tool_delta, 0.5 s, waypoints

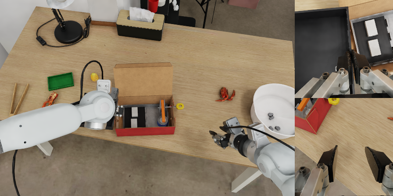R 251 896 359, -28 77 58, 91 1 42, 43. L -126 918 443, 3 93 37, 99 1 -10, 3. Camera 1049, 0 88 48, 100 0 0

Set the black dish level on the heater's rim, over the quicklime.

R500500500500500500501 L536636508504501487497
